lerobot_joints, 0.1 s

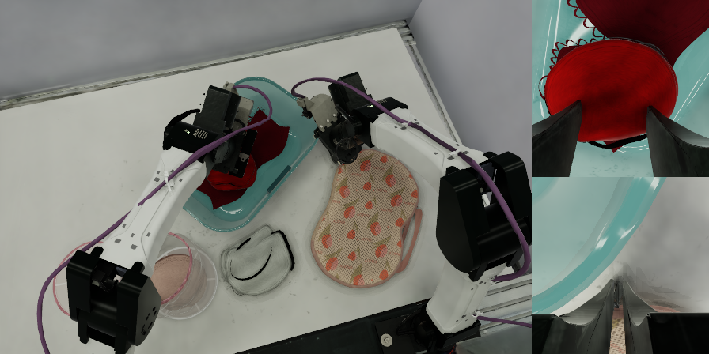R joints 8 119 82 -38 -7 -21, 410 -247 17, 25 14 -96, 48 -88 0, 9. L joints -35 137 121 -50 1 0, 442 9 62, 34 -23 -91, -55 -83 0, 60. Camera 141 -3 792, 32 -8 -94, -25 -97 0
{"right_j1.pos": 7.9, "right_j2.pos": 118.7, "right_j3.pos": 81.6, "right_j4.pos": -37.7, "right_j5.pos": -7.1, "right_j6.pos": -20.7, "right_grip.pos": 9, "left_j1.pos": -34.8, "left_j2.pos": 136.8, "left_j3.pos": 120.9, "left_j4.pos": -50.0, "left_j5.pos": 0.9, "left_j6.pos": -0.4, "left_grip.pos": 66}

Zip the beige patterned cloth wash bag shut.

{"right_j1.pos": 7.9, "right_j2.pos": 118.7, "right_j3.pos": 81.6, "right_j4.pos": -37.7, "right_j5.pos": -7.1, "right_j6.pos": -20.7, "right_grip.pos": 0, "left_j1.pos": -35.1, "left_j2.pos": 125.0, "left_j3.pos": 117.7, "left_j4.pos": -54.8, "left_j5.pos": 0.5, "left_j6.pos": -0.6, "left_grip.pos": 66}
